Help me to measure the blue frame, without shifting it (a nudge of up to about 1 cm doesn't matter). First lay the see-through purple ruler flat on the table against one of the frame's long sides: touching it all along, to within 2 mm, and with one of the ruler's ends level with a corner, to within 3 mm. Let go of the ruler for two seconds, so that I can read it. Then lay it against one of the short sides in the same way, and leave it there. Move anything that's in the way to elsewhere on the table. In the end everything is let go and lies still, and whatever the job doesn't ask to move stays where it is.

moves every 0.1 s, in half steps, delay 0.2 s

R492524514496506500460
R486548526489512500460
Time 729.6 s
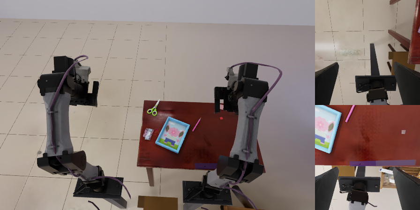C556 R571669359500591543600502495087 L419665366502588548600502493087

R481566535485518501465
R482572539485524501486
R482574539485528501492
R488550526489524500500
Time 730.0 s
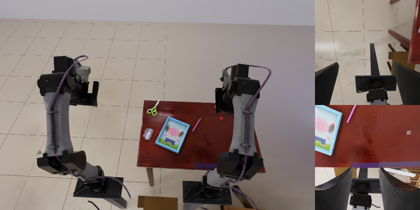C556 R568677363500593537600502493038 L419665366502588548600502493087

R490550525489524500500
R490556529491524499500
R484570536487526500500
R488556526489522500500
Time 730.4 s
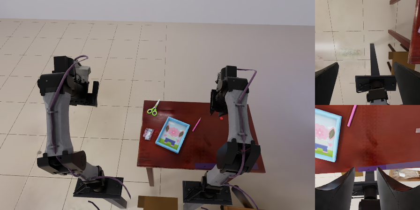C556 R565688367503595530599502483034 L419665366502588548600502493087

R490554525489522500500
R489558528492524501500
R485572533488524502500
R487558522490520502500
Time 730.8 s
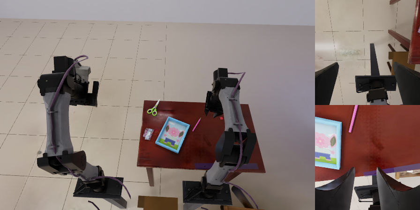C556 R562698372504597522597502474034 L419665366502588548600502493087

R489558521490520502500
R488560526492522501500
R486576531488524502500
R490562519488520502500
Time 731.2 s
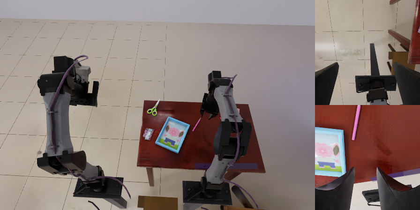C556 R560708376504599516594502466034 L419665366502588548600502493087

R490562519488520502500
R489556521493520503500
R487562522493520503500
R487556518493518503500
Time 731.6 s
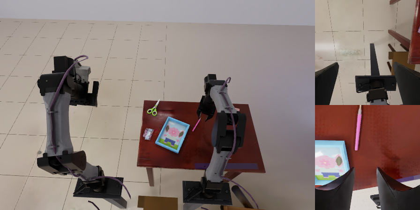C556 R559719379503600508590500457034 L419665366502588548600502493087

R490538512495514504500
R490532512495512504500
R492528512497510503500
R492528512497510503500
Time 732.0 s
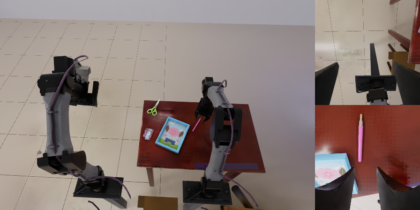C556 R558728381502600503587499451034 L419665366502588548600502493087

R492522514499508503500
R494520513501508502500
R494518513501508502500
R493518511499508503500
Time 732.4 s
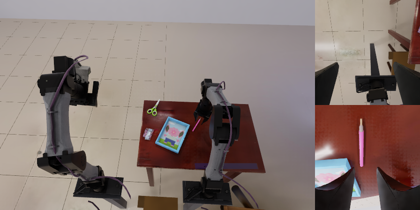C556 R557732381501600500585499448034 L419665366502588548600502493087

R493520509499508503500
R495514510499506503500
R495508510
R497504510
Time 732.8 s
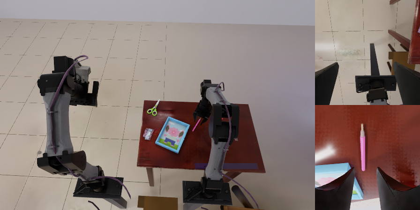C556 R556734382501600499584499446034 L419665366502588548600502493087

R497500510
R497500510
R497500510
R499500509
R499498509
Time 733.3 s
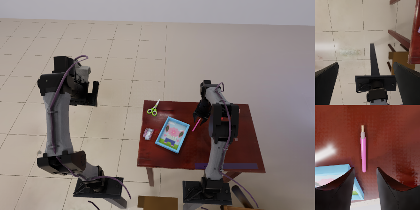C556 R556735382500600498584499445034 L419665366502588548600502493087

R499496509
R500494511
R499494509
R500496506
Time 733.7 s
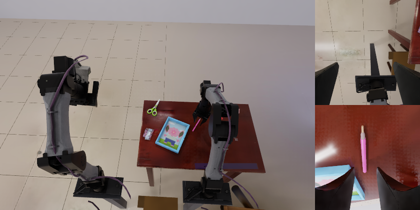C556 R556736382500600497583499444034 L419665366502588548600502493087

hold
hold
R498510501
R498520501
R498526494
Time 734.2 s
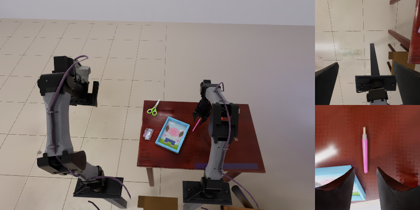C556 R556735383500600499583499444034 L419665366502588548600502493087

R496530484
R496532478494498500500
R495536474492498501500
R496536472489498500500
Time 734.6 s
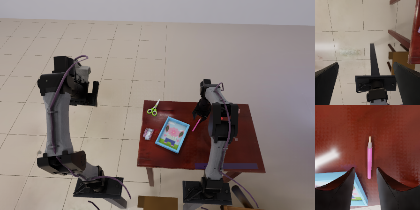C556 R556737386500600503583502444034 L419665366502588548600502493087

R496534472489498500500
R496530472491498499500
R496522472491498499500
R498518471491500499500
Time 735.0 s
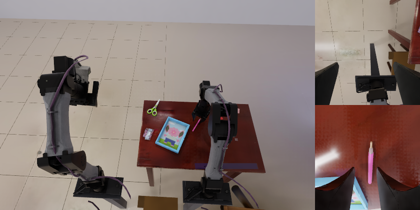C556 R556740386500600504583502445034 L419665366502588548600502493087

R498516473491500499500
R499516475491500499500
R499514475491500499500
R501512480494500500500
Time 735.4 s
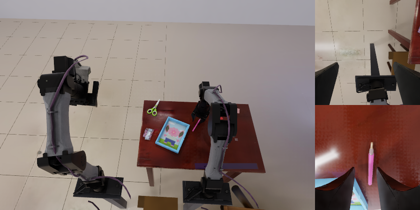C556 R555741385500600503583502445034 L419665366502588548600502493087

R501508487
R502502493
R500502496
R500502496
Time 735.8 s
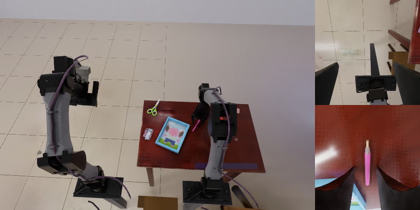C556 R555742383500600500583500445034 L419665366502588548600502493087

R500502496
R500502496
R500502496
R500502496
R500500496
R501500497
R501502497
R501502497
R500502496498500501466
R501502497498500501466
R500502500500500500484
R499500503500500500494
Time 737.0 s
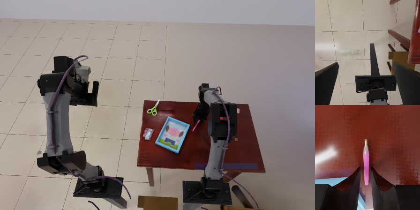C556 R555742382500600500583499445011 L419665366502588548600502493087

R499500503501500502494
R499500503501500502494
R500476500
R501452497
R516446475502510499494
R530444465508520499494
R538444460512526498494
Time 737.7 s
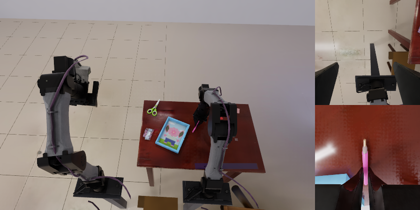C556 R555742379500600495583497445006 L419665366502588548600502493087

R545450454514532497494
R545462449514532497494
R544468445509532497494
R546470445509532497494
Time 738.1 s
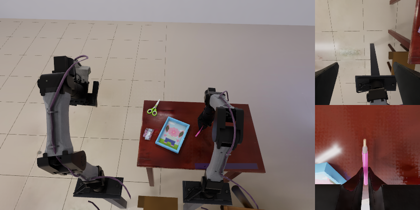C556 R560738369499600495576497435006 L419665366502588548600502493087

R546472445511532496494
R546472445511532496494
R543478450511530496494
R541484455509528497494
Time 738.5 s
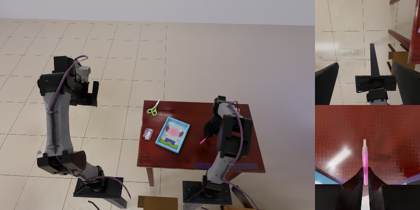C556 R566737356498600494564497423006 L419665366502588548600502493087

R537486461509524497494
R532486471509520495494
R522482485509512495494
R516492498509508495494
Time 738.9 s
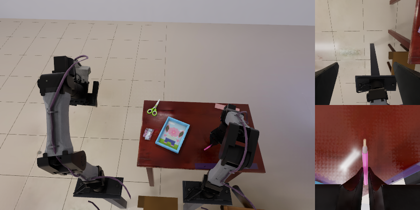C556 R571738347498600495552497415006 L419665366502588548600502493087

R515498505509504495494
R513502506509504495494
R513500506507504495494
R512500504505504496494
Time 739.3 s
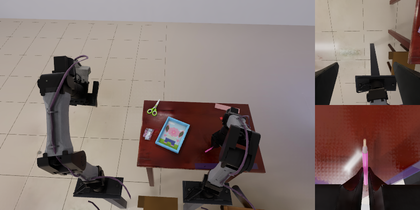C556 R572739345498600496549498413006 L419665366502588548600502493087

R513502506505504496494
R510506505505504496494
R510502505
R510498503
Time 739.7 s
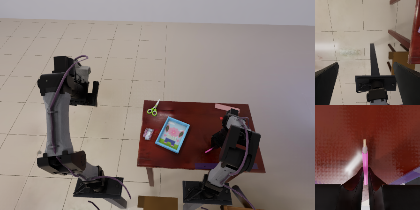C556 R573741345499600498548499412006 L419665366502588548600502493087

R510494505
R510494505
R510494505
R510494505
R510494505
R507494506
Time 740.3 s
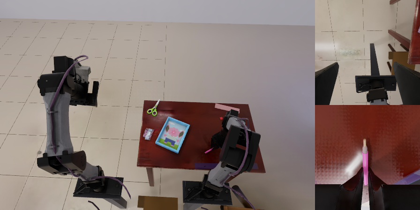C556 R573742344499600499548499412006 L419665366502588548600502493087

R507494506
R507494506
R507494506
R505494507
R505494507
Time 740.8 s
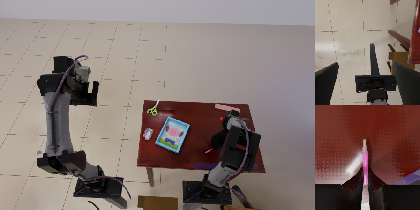C556 R573742344499600498547499412006 L419665366502588548600502493087

R503494507
R503494507
R502494506
R501496504
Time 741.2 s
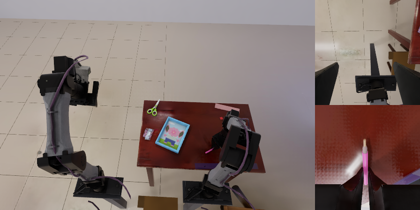C556 R574742344500600498547499412006 L419665366502588548600502493087

hold
hold
R501498502500498500540
R501498502500498500540
R500498500500500500528
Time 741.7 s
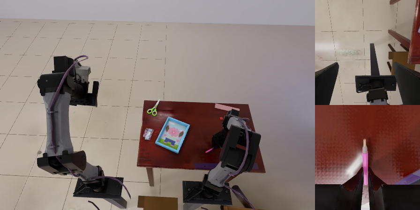C556 R574742345500600499547499412012 L419665366502588548600502494087

hold
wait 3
R499476498
R499452498
R516430492504508499500
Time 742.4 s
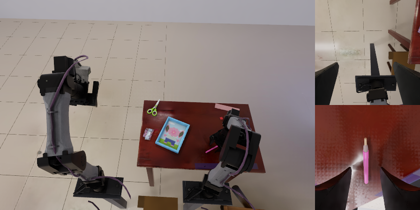C556 R574741345500600499547499412045 L419665366502588548600502493087

R535422485507516497500
R551448466506524498500
R558476455504528499500
R549496454500524500500
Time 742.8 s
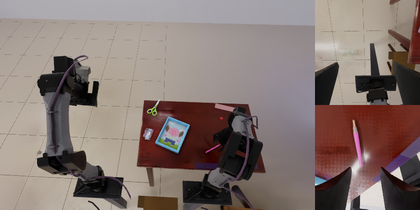C556 R577730341500600499540499408045 L419665366502588548600502494087

R546504446499524503500
R545508438497526503500
R539512439497522503500
R531516439496520506500
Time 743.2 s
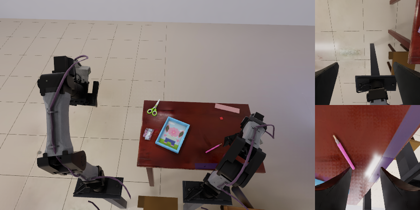C556 R588727335502600501522501403045 L419665366502588548600502493087

R526520443496518506500
R522522449496516506500
R514522456496512506500
R506522470496506506500
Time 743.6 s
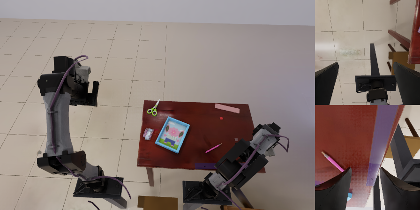C556 R596727326502600501506501400045 L419665366502588548600502494087

R499530479496502508500
R493538486496500508500
R488542485495498508500
R484544485495498510500
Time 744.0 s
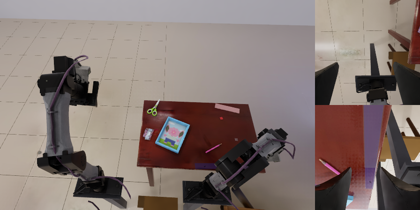C556 R600727323504600502500502400045 L419665366502588548600502494087

R484544485495498510500
R484544487493500511500
R482542487493498511500
R482536487493498511500
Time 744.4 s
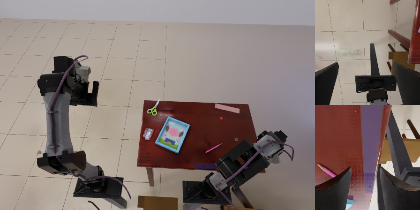C556 R600730322504600502500502400045 L419665366502588548600502494087

R481530488495498510500
R482528487495498510500
R482526487495498510500
R481526490495498510500
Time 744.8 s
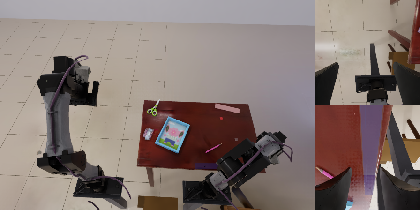C556 R600732322504600502500502400045 L419665366502588548600502494087

R481526490495498510500
R484520491496498508500
R492510496
R497504499
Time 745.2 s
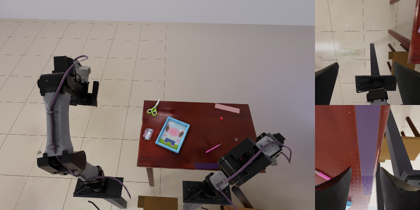C556 R599734321501600500500500400045 L419665366502588548600502494087

hold
hold
hold
hold
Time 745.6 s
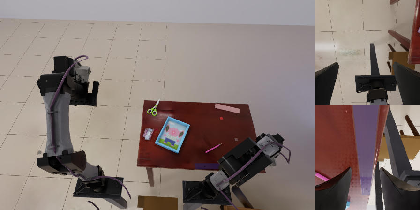C556 R598735321500600500501500400045 L419665366502588548600502494087

hold
R499512503
R499522503499502503500
R494526502
R494524502
R497518503
R498516505
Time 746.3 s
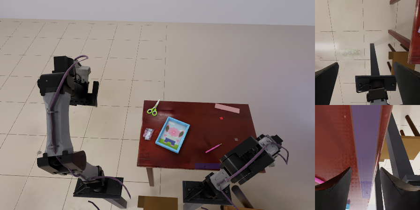C556 R598739321499600499501499400045 L419665366502588548600502494087

R496516506
R495516504
R495512504
R497506503
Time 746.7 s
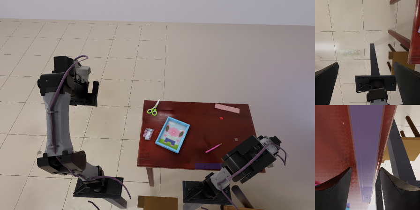C556 R598742321499600499501499400045 L419665366502588548600502494087

R497504503
R497504503
R495504504
R495504504
R497504503
R497504503
R497504503
R497504503
R495504504
R495504504
R497504503
R497504503
R497504503498502501471
R495504504498502501471
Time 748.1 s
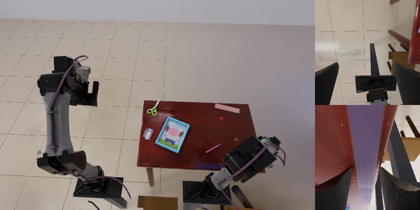C556 R598742321499600499501499400045 L419665366502588548600502494087

R496504501498502501483
R496504501498504501489
R496504501498502501489
R496504501498502501489
